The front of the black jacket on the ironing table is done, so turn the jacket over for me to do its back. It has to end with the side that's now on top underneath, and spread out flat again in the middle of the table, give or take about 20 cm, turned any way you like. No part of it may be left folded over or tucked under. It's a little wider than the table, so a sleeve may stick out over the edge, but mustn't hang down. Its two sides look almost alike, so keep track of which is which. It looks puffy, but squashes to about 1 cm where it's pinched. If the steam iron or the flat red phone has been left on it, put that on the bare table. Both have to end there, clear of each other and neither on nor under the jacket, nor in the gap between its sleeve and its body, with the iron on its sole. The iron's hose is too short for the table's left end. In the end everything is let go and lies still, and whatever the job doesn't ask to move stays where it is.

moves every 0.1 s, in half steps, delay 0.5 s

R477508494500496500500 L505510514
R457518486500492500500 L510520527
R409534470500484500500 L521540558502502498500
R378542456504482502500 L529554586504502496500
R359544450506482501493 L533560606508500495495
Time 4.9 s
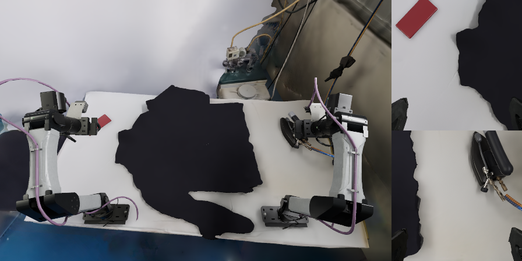C558 R610677360502588547600499499090 L387676365501588548600499499090

R362546453506486501493 L532558614510498497495
R368548461506492501493 L532554616514498497495
R371550467506496503500 L532552618516498497500
R371550467508498503495 L532554616516498497500
R367546469510498505500 L534554618514498497500
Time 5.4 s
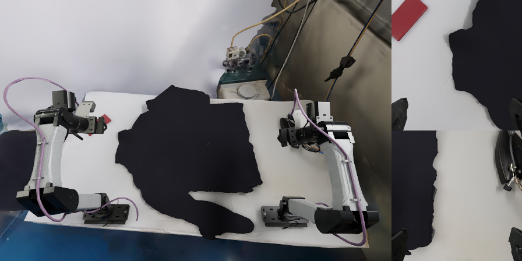C558 R589685353493589544599499517087 L393686373506589544600496495088

R363548471510496505500 L534554618514498495495
R361550474510496505500 L534552618514498495495
R357548474511494507500 L536546619516498495500
R355544472513492509500 L539536625520500494500
R351542470513488509494 L541534627520500494500
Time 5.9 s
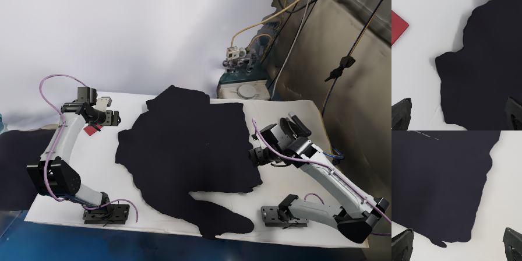C558 R558697341484589542593500538078 L400700392509588546600493493083

R347538467515486511494 L541536625518502494500
R339528467515484513500 L540540621516502495494
R333520466515482517500 L542544619516502495494
R330516464518480519500 L544546617513502493495
R332518460517478517500 L544548615513502493500
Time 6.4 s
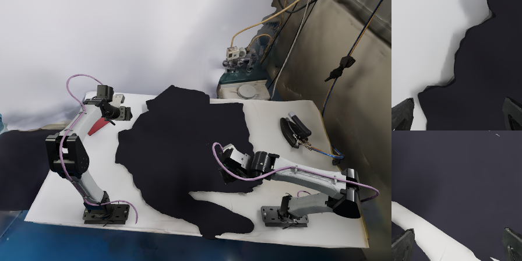C558 R526712329478589539585497553074 L407717413512588546599490492079

R332520458517474515500 L538536597511502493500
R332520456517472513500 L532526576509502493500
R334522456517470511500 L522506548510500495500
R336524454519470510500 L517494531508500495500
R337526452519468508500 L514490519506500496500
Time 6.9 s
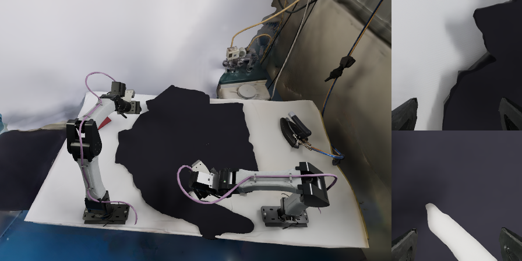C558 R494721319467586539575498566072 L414730434514586549599489491071

R339528449519468506500 L511490517506502498500
R370522459516474505500 L511494515506502498500
R403518470514478503500 L511496513
R455510486512488499500 L509498513
R482504498510494497500 L507498509
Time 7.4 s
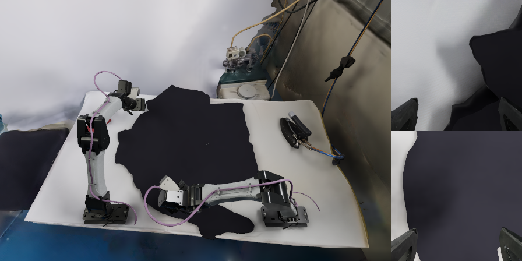C558 R464728309455582537561498579072 L416733439515585551599488491071

R498502502508498495500 L504500506
R500502502506498496500
R500502502506500498500
R500504502506500498500
R500504502
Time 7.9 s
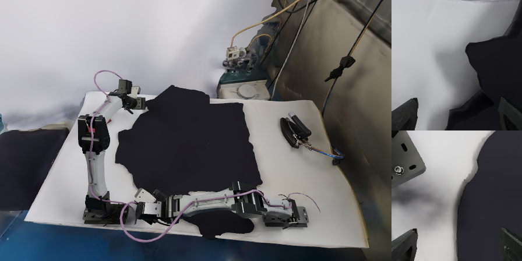C558 R445732302447577535551496586072 L418732441517583553599487490071

R500504500
R500504500
hold
hold
hold
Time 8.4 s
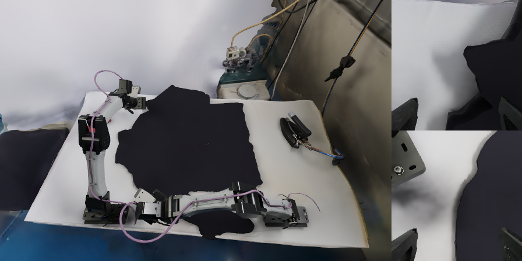C558 R445732303448577536550494586072 L418732441517583553599487489071

hold
R493506507 L504508506500500496500
R487512513 L509516511498500494500
R476528526 L522530526497502488500
R469542541500502498500 L531540536497502484500
R464548551 L537548539496502480500
R465550559498504500500 L541552537496504478500
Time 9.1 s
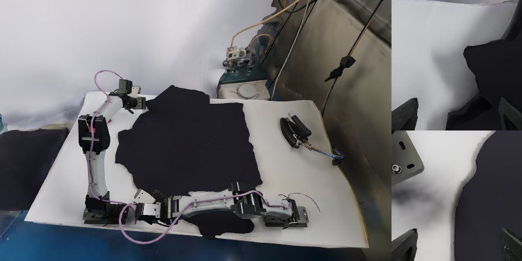C558 R445732303448577537550493586072 L418732441517583553599486490071

R476544548 L534544527496502480500
R483540532 L526536518499502484500
R489532513 L515526509499502490500
R490528505 L509520507501502494500
R490526501494498504500 L504522506
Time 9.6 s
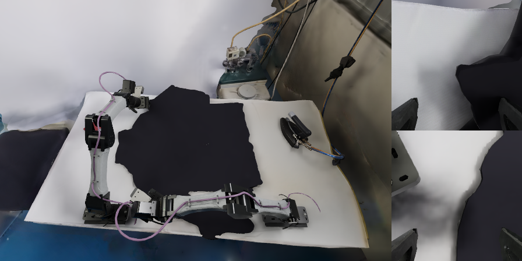C558 R438740309449577539552491585072 L424742450526582551597477489071

R492530503494500504500 L502532502
R496534502 L500536496
R500536502 L499540492
R502530502 L499540486492500501500
R504528502 L496540482490500501500
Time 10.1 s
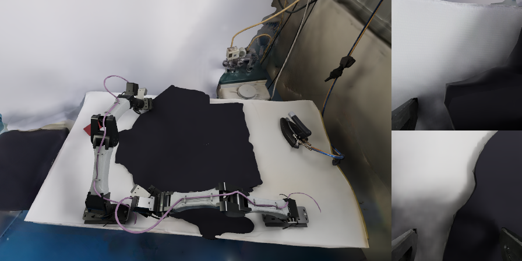C558 R436745312450577539552491585072 L426746452530580552595472488071

R506528501 L496540480490500501500
R506528501496500496500 L496540480490500501500
R506528501496500496500 L496540480488500501500
R506528501496500496500 L496540478488500501500
R506528501496500496500 L496540478488500501500
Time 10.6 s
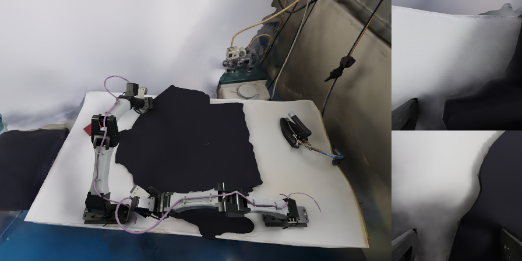C558 R435747312448576539552492585072 L427746454531578555595471487071

R508526501496498496500 L496540478488500501500
R508526501496498496500 L496540476486500501500
R510526501496498494500 L496538474484500501500
R512524499495498492500 L496538474484500501500
R514524499495498492500 L496538474484500501500
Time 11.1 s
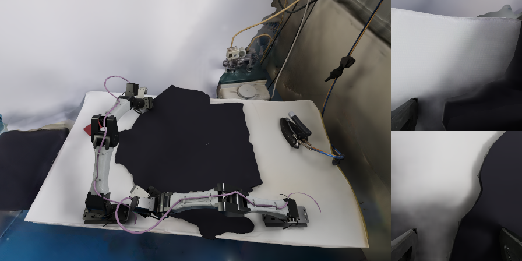C558 R435747312447575539552492585072 L427746455531577556595471486071

R514524499495498492500 L496538474484500501500
R514522499495498492500 L496538474484500501500
R514522499495498490500 L496538474484500501500
R514522499495498490500 L496538474484500501500
R514522499495498490500 L496538474484500501500
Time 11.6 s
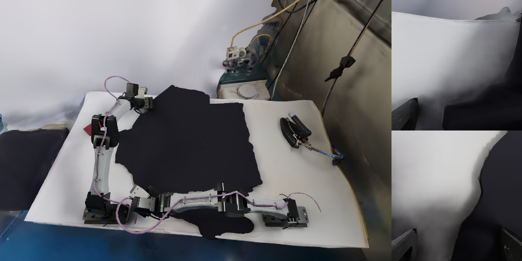C558 R434747312446574540553492585072 L427746455531576556595471486071

R514522499495498490500 L496538474486500501500
R514522499495498490500 L496538474484500501500
R514522499495498490500 L496538474484500501500
R500500500500500500500 L500500500500500500500
L500500500
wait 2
L500504496
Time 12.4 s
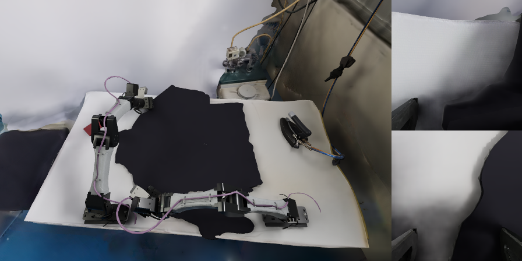C558 R434747312446574540552492585072 L427746455531576557595471486071

L500504496
L500504496
L500504496
L500504496
R504502500 L499504492494500501500
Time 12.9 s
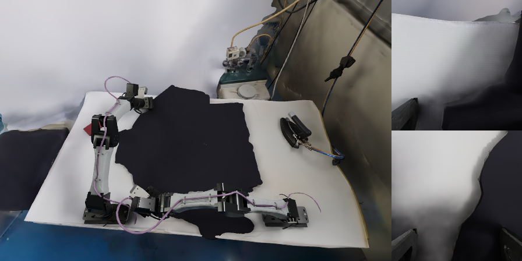C558 R434747312446574540553492585072 L427746455531576557595471486071

R506502499498500496500 L497504488492500501500
R512502499495498492500 L496504478486500501500
R516500499493498491500 L496504472482500502500
R516504499493498491500 L493510470482500502500
R516506497493498491500 L493516470482498502500
R516510497495498490500 L494524474484498501500
R516516499495498490500 L494530474484498501500
R516518497495498490500 L494534474484498501500
R516518497495498490500 L494536474484498501500
R516518499495500490460 L494536474484498501460
R516520499495500490460 L494536474484498501460
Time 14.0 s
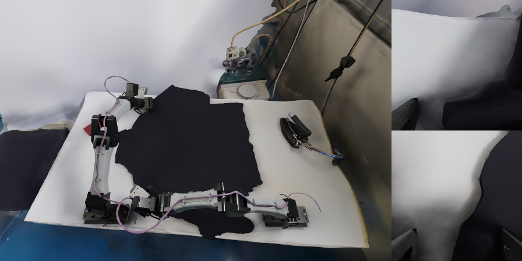C558 R434747312446574540552493585072 L427746454531577555595471486071

R511520485491496493460 L496530478486500501460
R508524475491494493466 L502526480488500501467
R512526479495496490476 L508526479488502501475
R514526481499492488485 L516528477488502501486
R513522483501490488485 L516528477488502501486
R513520489501490488485 L514526477488500501486
R511520489501490488490 L514526479488500501490
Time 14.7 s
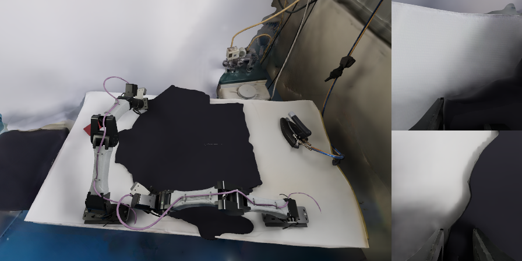C558 R434746315446574540555495583017 L424747454530578555595471488015

R511520489501490488490 L514524479488500501490
R511518489501492490490 L514524479488500501490
R509518491499492490490 L514524479488500501490
R509518491499494490490 L514524479488500499490
R509516491499494492490 L514524479488500499490
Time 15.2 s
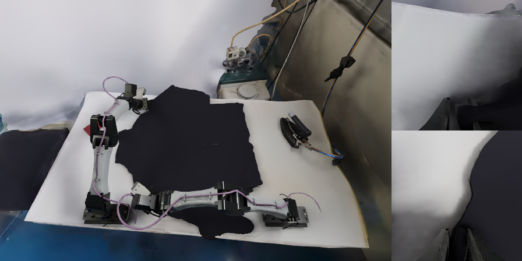C558 R435747314447575540556496583016 L424748454530578555595472488014

R509516491499494492490 L514524479488500499490
R509516489499494492490 L514524479488500499490
R509516491499494492490 L512524479488500499490
R509516491499494492490 L512522479488500499490
R509516491499494492490 L514522479488500499490
R509516491499494492490 L514522479488500499490
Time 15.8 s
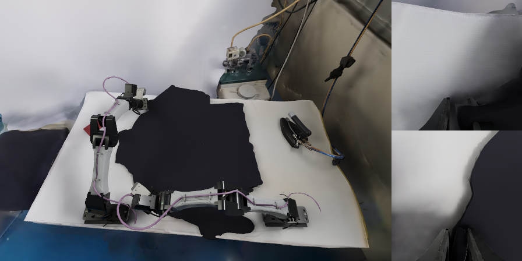C558 R435747314447575540555495583016 L424748454530578555595472487014

R509516491499494492490 L514524479488500499490
R513508491503490492490 L510516479487498493490
R519500492507486493490 L508508477485494489490
R534482495517476493490 L502490476484488475490
R542464498526470494490 L494470474481484463490
R542446500532464495490 L488454475480480456490
R531428505536460503490 L482436479482478453490
R521412508539460507490 L476418480486476455490
R511394511541460513490 L474402482492476455490
R503378512542460517490 L476388482498476456490
R495362512542462521490 L487372485504478455490
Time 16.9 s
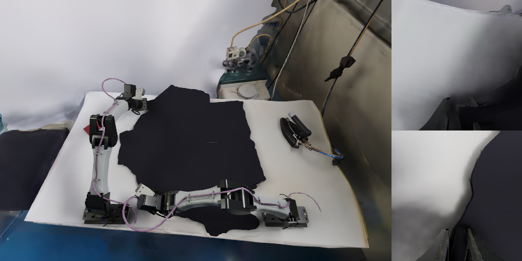C558 R443747314447575540548488587016 L424748452536577553592461494014

R493340513544462524490 L495352486512478457490
R491322513545462530490 L499336488518480454490
R489302511545464534490 L499322484524478454490
R483282509548464540490 L497314484528478455490
R477268510546468546490 L495306484537480459490
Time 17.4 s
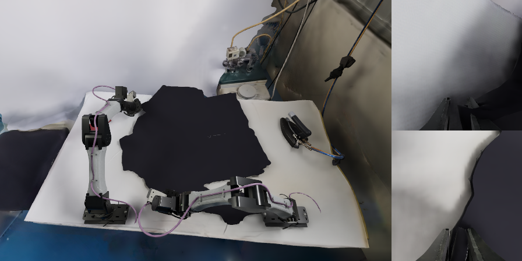C558 R458747313449576540529471591016 L416747446542576550582444515014

R475258512546470550490 L497296488543480460490
R477256510547476552490 L497288490547480462490
R477258510545480554490 L496280494553480465490
R479258510543482557487 L490270501557478467490
R489264509539486557492 L480264504562478471490
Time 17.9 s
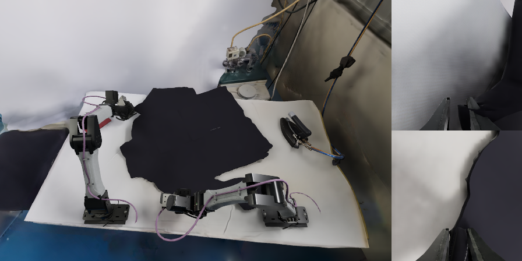C558 R475742312453578541505456590016 L410740434543573553567435535014

R497268514535492559493 L470258507566476474490
R504272518533496559493 L462258505566472478490
R516274521535496557493 L456250502571470480490
R526276520535496553493 L450240498573466482490
R538276523536496551493 L441226495577462485490
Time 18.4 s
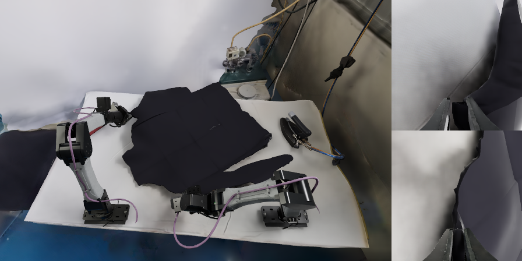C558 R486726310447573544482440578009 L409730420545567559550427546014

R548278526538496547493 L437216493579460487490
R555282531538496547493 L437210489581458489490
R559286537538496545493 L436216481580458491490
R566294543538498541493 L433228472576456492490
R572296544537498539493 L435234463572456494490
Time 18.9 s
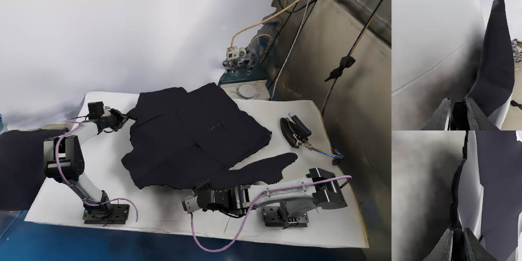C558 R495705311436561547476426562009 L408716408544560567533420550013

R576296544537498537493 L432236460572454496490
R578290546537498539493 L432234454570454496490
R578280546536498543493 L434228449570454498490
R580276545536498545493 L435218445572454500490
R582278541534498545493 L437206441576456502490
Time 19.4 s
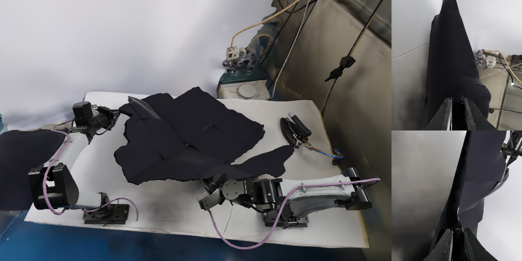C558 R505680312423545545473413541009 L406689398537545581516411542011

R583280535532498545493 L440202433579456503490
R585284531532496545493 L443204424579458503490
R589284527532496545493 L449206418577460504491
R590282522532498545493 L450208412575462504491
R590280515534498543493 L454208404575462506491
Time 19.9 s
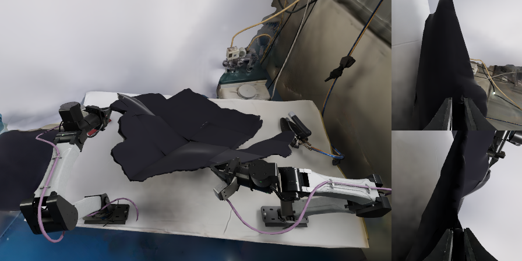C558 R513658317414533540475406523009 L404670388528540587505408540010

R585284507534500543493 L455214397575464506491
R582290501534502541493 L455222391575464508491
R582294493533506537493 L455230389573466508491
R583290487533510535493 L455234389573468508491
R585288481533514535493 L454236387573468508491
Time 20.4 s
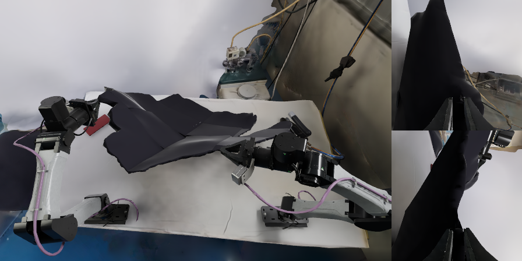C558 R519638321408523530481403515009 L403649380521534592499406535010

R589290478535516535493 L454238383573468508491
R587312481535520535493 L457258389571468510491
R585334483535522533493 L455282395569470510491
R581366487533524533493 L454322412565470511491
R580382491531526534493 L453344424565472509492
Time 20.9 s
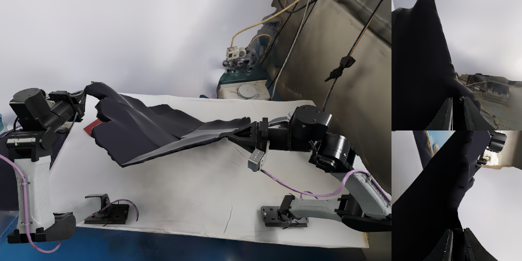C558 R521618320404519518483402512009 L403627369516530594496405531009

R578394493529526534493 L456352429565474509492
R576386498531528537493 L454344432569476506492
R576382500533528539493 L456338433571478506492
R576378502536530541493 L456332435575478506492
R572382502533530539493 L463334437575480508492
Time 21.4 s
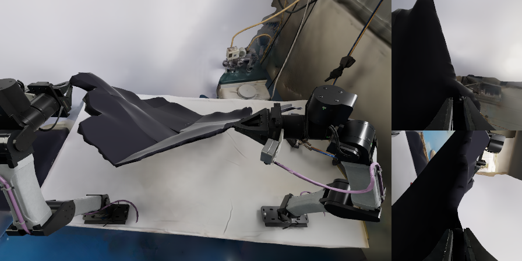C558 R523607318403520514481402510009 L403614363511530595497405530009

R564392503531528537493 L471346446569484508492
R551408508527526532492 L475364470561486507492
R532434517520522524493 L476388500551486508492
R510458527513518515492 L477410516541486507492
R500476528507516509492 L480430526533488505492
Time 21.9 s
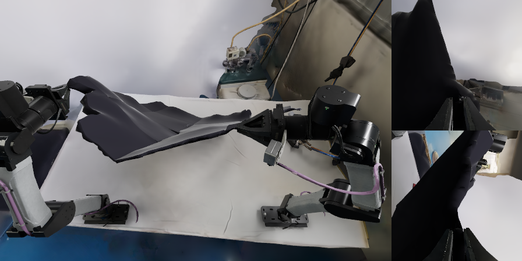C558 R527602316403516517485401507009 L401610356508524597496403524009

R498486524504512506492 L480438524529488506492
R500490518502510504492 L483440515528490504492
R501496510502506502492 L484440505528490504492
R502500506 L486442497526490504491
R502502502 L490448495524492502491
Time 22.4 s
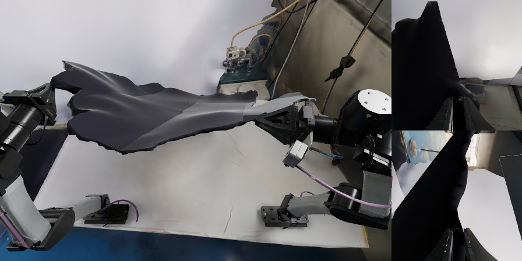C558 R532593316403503524497400499009 L400601352507511599497401511009

L492456495520494502491
R504502498 L492464495516496501491
R504502498 L492478499510496501491
R504502498 L492488499506496499491
R504500496 L496494498
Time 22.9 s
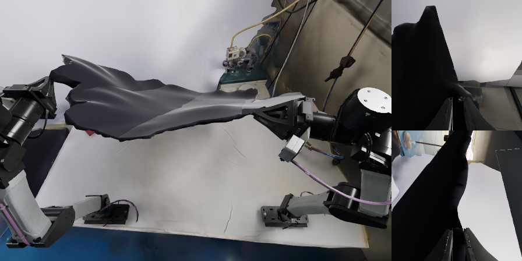C558 R532592318404501527498400498009 L399598355504505600498400505009

R504500496 L496500502
R504500496 L496502500
R504500496 L496502500
R504500496 L496502500
R504500496 L496502500
